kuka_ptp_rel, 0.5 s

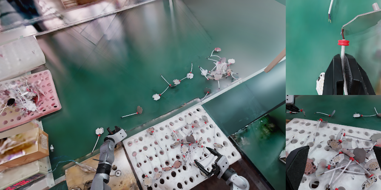R joints 22 -20 -69 -37 31 42 73, 168 -279 178, 89 36 -26, 38 -93 0, 82. L joints -70 28 -61 50 -8 14 -22, 464 79 43, 69 -29 -66, -72 -29 -63, 3. Camera 106 31 953, 51 -17 -84, -33 -95 0

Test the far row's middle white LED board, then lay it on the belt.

L: PTP_REL {A1 -0.18, A2 -4.15, A3 -0.09, A4 10.25, A5 0.77, A6 -6.71, A7 0.82}
L: GRIP(0.0)
